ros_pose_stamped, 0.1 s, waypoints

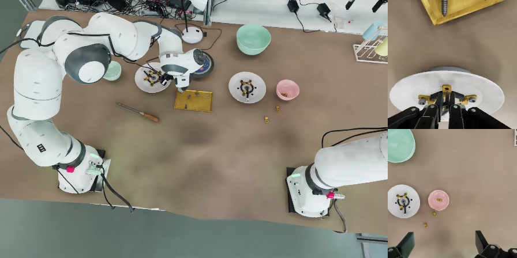R 521 -539 510, -2 0 -100, -3 -100 0, 88. L 477 217 61, 21 58 -79, -94 34 0, 13. Camera -230 -12 1044, 40 3 -92, 9 -100 1
right_pose: {position: {x: 0.5208, y: -0.5391, z: 0.5096}, orientation: {x: -1.000, y: 0.016, z: 0.012, w: 0.002}}
right_gripper: {position: 0.0880}
left_pose: {position: {x: 0.4765, y: 0.2172, z: 0.0614}, orientation: {x: -0.542, y: 0.776, z: 0.187, w: 0.265}}
left_gripper: {position: 0.0125}

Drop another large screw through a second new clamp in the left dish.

left_pose: {position: {x: 0.4769, y: 0.2167, z: 0.0566}, orientation: {x: -0.540, y: 0.778, z: 0.185, w: 0.264}}
left_gripper: {position: 0.0003}
